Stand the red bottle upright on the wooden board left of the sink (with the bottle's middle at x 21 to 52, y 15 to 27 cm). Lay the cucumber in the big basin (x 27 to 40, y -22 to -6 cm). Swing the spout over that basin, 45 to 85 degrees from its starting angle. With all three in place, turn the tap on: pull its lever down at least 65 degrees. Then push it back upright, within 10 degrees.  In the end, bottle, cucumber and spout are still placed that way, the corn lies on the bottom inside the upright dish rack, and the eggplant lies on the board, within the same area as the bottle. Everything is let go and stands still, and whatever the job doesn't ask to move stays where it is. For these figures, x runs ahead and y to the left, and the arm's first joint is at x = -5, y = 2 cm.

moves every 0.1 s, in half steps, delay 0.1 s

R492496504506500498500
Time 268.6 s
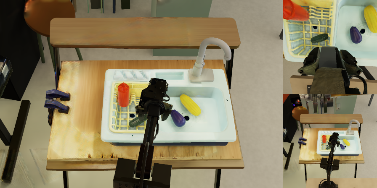C556 R514714376498600507400499493051

R480494511514498497500
R463484522530498497500
R447474530540496496500
R430464537552492500500
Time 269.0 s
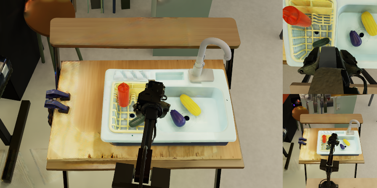C556 R510712380500597524400501495051

R422460544562492503500
R428462535554490504500
R435468529546490504500
R451478520532492505500
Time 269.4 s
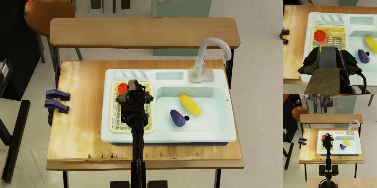C556 R499706388497580560400500494051

R462486512518492503500
R476492507510494502500
R486496503
R488498501
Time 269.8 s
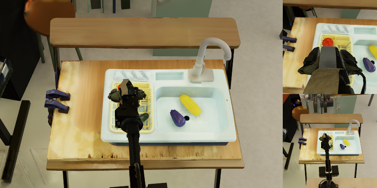C556 R495704390494575566400499492051

R490498502
R490498502
R490496502
R492498502
R494498500
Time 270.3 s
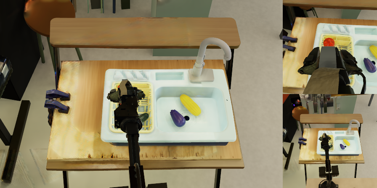C556 R494704390494575566400499491051

hold
hold
hold
R500506510
R501516522
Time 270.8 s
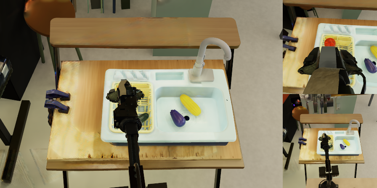C556 R494704390493574567400499491051

R503532532
R506550540
R506554538
R502550534
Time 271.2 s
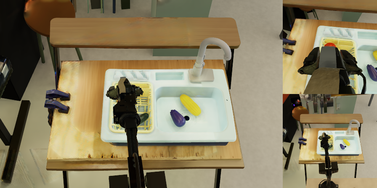C556 R493710396493574567401501489051

R503534522
R505524512
R506512508498504500460
R506506506498504502460
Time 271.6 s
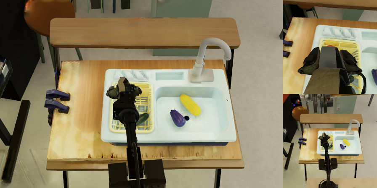C556 R493714399493574567401501489036

R506506502498502502464
R504506502500502500467
R506506502498502500467
R506508502498502500467
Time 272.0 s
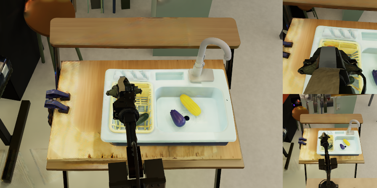C556 R493714400493574567401500490033

R504504500
R504504500
R504504500
R504504500
hold
R502484500
R502464498
R498436496
R492416496
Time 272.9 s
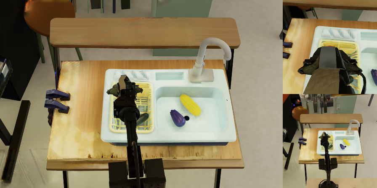C556 R494711400494576565400500491033

R492418498506498500490
R490438496504496500490
R492468494
R494480496
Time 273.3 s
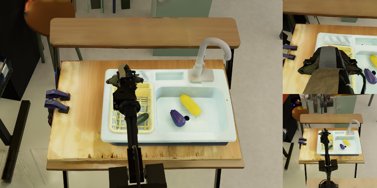C556 R494701400494575566400499491033

R494488494
R494488494
R494488494
R494486494
R496488496
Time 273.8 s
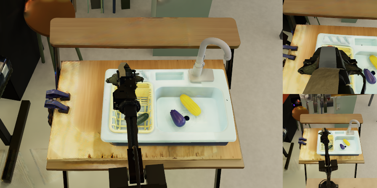C556 R494700400494575566400499491033

R498494498
R498496498
hold
hold
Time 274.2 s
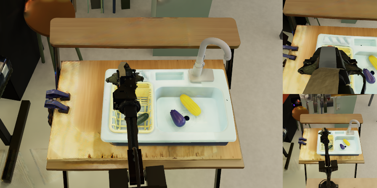C556 R493699400494575566400500491033

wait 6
R484504503500496500490
R468508501498492500490
R430512501498482500490
R400508501498474500490
R380518501500468500490
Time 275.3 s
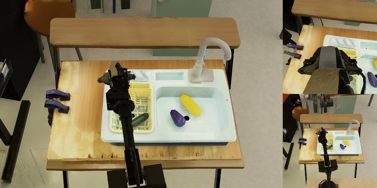C556 R482697400487573567402500480033

R374530500500464498490
R400568497496472498490
R428596495496482498490
R462612494494492498490
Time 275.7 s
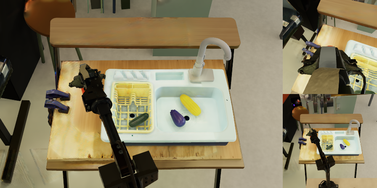C556 R463706400475573564407500463033

R482622495494498500490
R494598498
R496578496
R498548498
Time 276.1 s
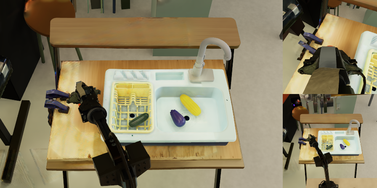C556 R461723400475574562408501462033

R500530498
R498518500498502502518
R498512500498502502519
R498510500498502502515
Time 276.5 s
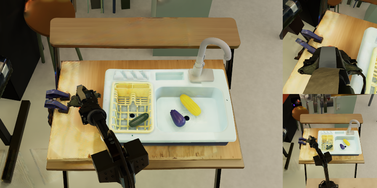C556 R461726400475574562408501462048

R498510500
R500510500
R498510500
R500506500
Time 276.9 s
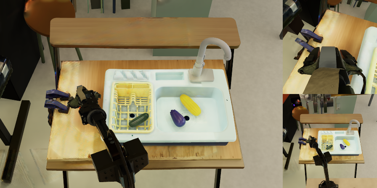C556 R461727400475575562408501462050

hold
hold
hold
R504490492
R507480484
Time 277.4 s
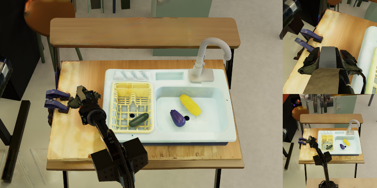C556 R461728399475575561408500462050

R521464475496506500500
R533444472496512502500
R545434474486524505500
R549430476478536507500
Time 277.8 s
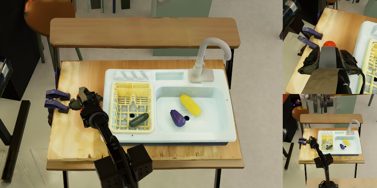C556 R464721393478580556405494471050

R561440483472550507500
R570448489468560507500
R576468491466564506500
R576480491464566504500
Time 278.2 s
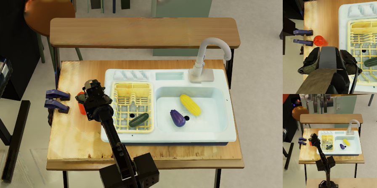C556 R474713388492591541402485513050

R580494488464568502491
R580502490468570499491
R579518486466572496495
R575524487466574494500
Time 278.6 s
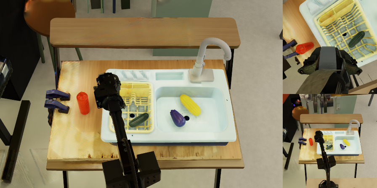C556 R487713384504598518422492562041

R567526487470564493500
R562526489474556491500
R546518492482542493500
R534510496488526495500
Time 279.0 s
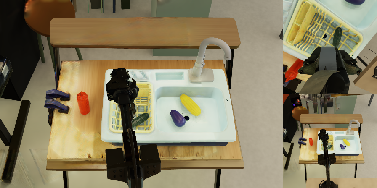C556 R496718382510599497452508587041

R520502497494512496500
R514500499498504498500
R512498497
R510496498
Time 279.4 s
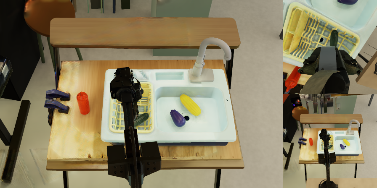C556 R497718382511599494456510589041

R510496498
R510496500
R508498498
R504498498
hold
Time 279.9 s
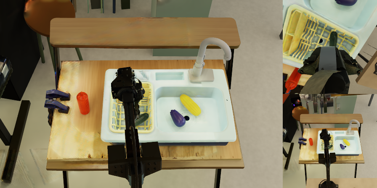C556 R498718382511599493457511590041

R502496500
hold
hold
R510502498
R522504497500498502500
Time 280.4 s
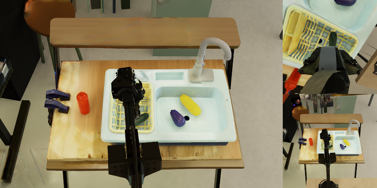C556 R499718382511599493457511590041

R526524497
R528544495498500502500
R518550495
R510548498500500500500
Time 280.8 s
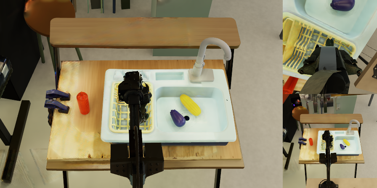C556 R504724381511599493458511590041

R502538498
R500524500
R500514502502500500460
R500510500502500500460
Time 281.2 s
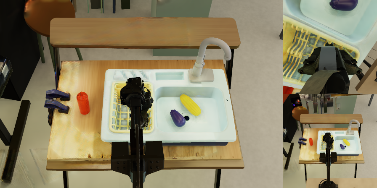C556 R505728381511599492457512590026

R500506500500500500474
R498504502500500500479
R498506502500498500480
R498506502500498500480
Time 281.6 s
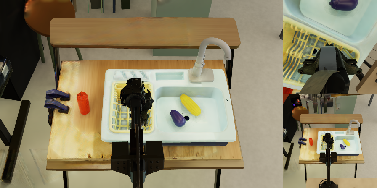C556 R505728381512599492457512590020

R500504500
hold
R498504500
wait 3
R492478504502498502490
R484454507504496502490
R480424507
R482402505
R482410505
R484432501
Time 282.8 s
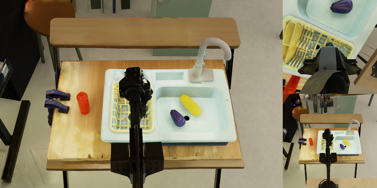C556 R503715383512599493458512590020

R490462496
R492478494
R494486494
R492484494
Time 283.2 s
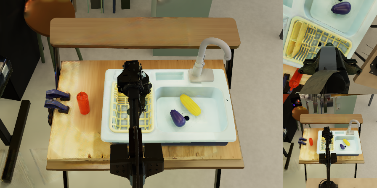C556 R503713383512599493458511590020

R494484494
R494484494
R494490496
R494492498
R498496498
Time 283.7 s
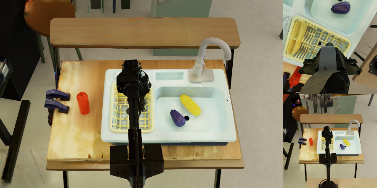C556 R502711382512599493457511589020

hold
hold
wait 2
R516504499498502502490
R534506500496504504490
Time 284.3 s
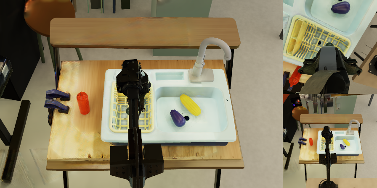C556 R502711382512599493455511589020

R562508499496506508490
R588510502495508512490
R618510501497512514490
R634512500497512516490
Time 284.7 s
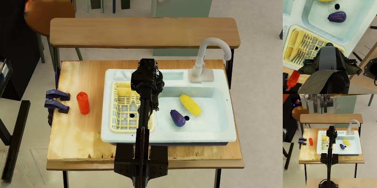C556 R516710383505600493453508588020

R644514497497514516490
R646514497499516516490
R636524494499514516490
R626532492499512516490
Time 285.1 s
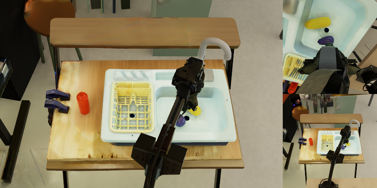C556 R541710383494600493456504590020

R596556490499512512490
R570578489500512510490
R530586495500506506490
R502590496498502504490
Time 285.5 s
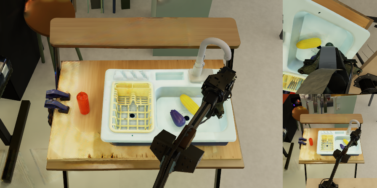C556 R555721382489599494460501592020

R492576496
R494558498
R500536498
R498526500
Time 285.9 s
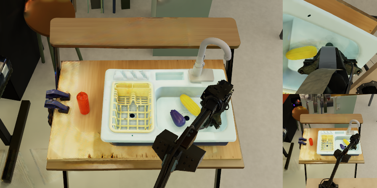C556 R554731381488599493460501592020

R498518502500500502519
R498514502500500502519
R500512502500500502515
R500512502
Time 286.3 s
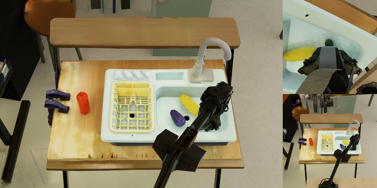C556 R554731381488599493460501591038

R498512502
R498512502
R500508502
R500504500
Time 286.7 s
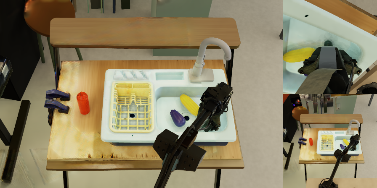C556 R554733381487599493460501592038

hold
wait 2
R508482498502504498500
R514464497502506496500
R518440501504502496500
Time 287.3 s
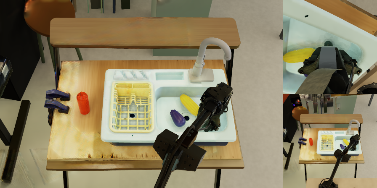C556 R554732381487599494460501592038

R516426503504496496500
R518418509514486489500
R523412515523476483500
R521420521533466480500
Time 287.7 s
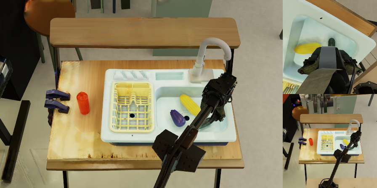C556 R556719385492600502450495586038

R519430529541456476500
R522434533549454474500
R522434533549452472500
R523434529549454472500
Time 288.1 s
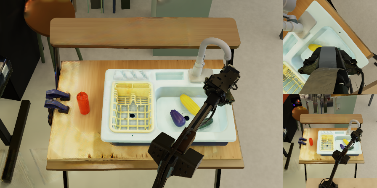C556 R560707393504594533419483557038

R525434529549456474500
R527434531549456474500
R532436533551456474500
R528438533551460478500
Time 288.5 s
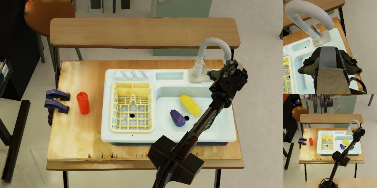C556 R563696402500575566402487515038

R528444533549464480500
R518468539535474484500
R508486548526480489500
R502502546514488493500
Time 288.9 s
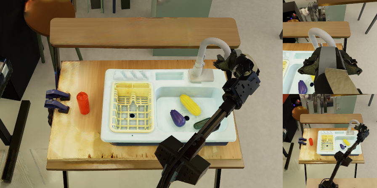C556 R566686411491553584400499490038

R500516540
R497516528
R493510520
R496504508
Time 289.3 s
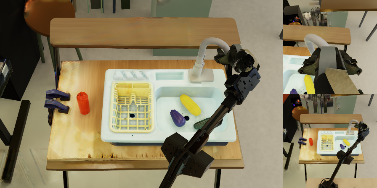C556 R567688416490551585401499488038

R500504502
hold
hold
R494500498494502500500
R490502496486502501500
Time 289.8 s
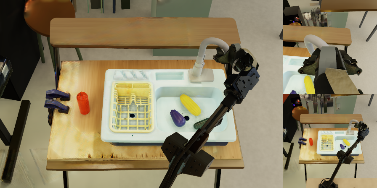C556 R567689416491552585401499490038

R478498495490500496500
R470494493498500494500
R465492486504502496500
R461478480512500497500
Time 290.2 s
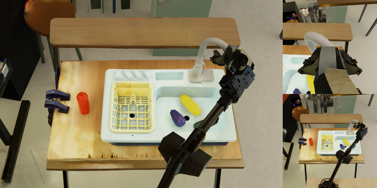C556 R565691415495556583400500494039

R459480474506506502500
R457484472498512502500
R455482474498516498500
R449482476498514498500
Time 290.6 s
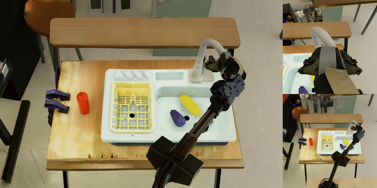C556 R560691409503555583400499505039

R445482482496512498500
R445480486498514498500
R444484493498512498500
R442482499498508498500
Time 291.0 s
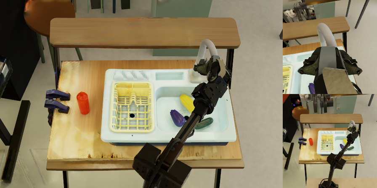C556 R553691405514559579402499519039

R452484502500504498500
R460486504502500498500
R476488503
R482490503
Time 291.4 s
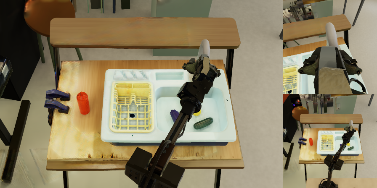C556 R547690405517560578402500522039

R488490503
R490490500
R490492500
R490490500
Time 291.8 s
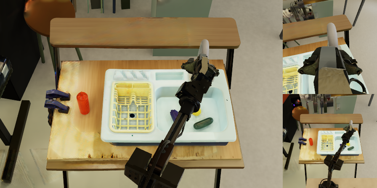C556 R547690406517560578402500521039

R492492500
R496494500
R498496500
hold
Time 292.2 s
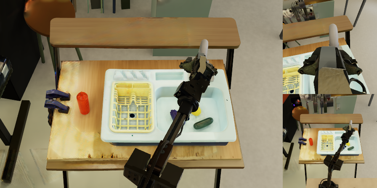C556 R546689406516559579402500521039

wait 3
R506498492
R511494483498502502500
R512492465498504508500
R514496449499508512500
